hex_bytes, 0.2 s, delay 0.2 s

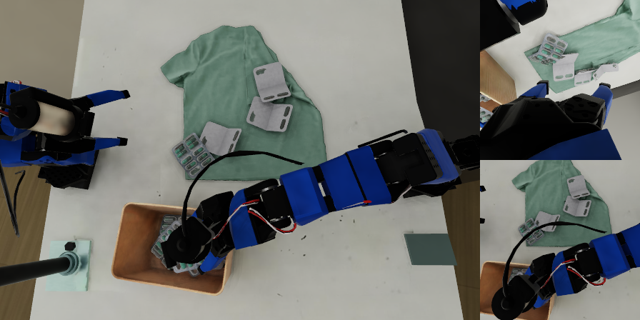R -92 402 -18, -73 65 -22, -33 -5 94, 53. L -203 364 140, 67 74 7, 19 -26 95, 59. Camera 498, -7 97 24, 100 7 0

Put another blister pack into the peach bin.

7F67FA8058008008006728008008008008008007DE
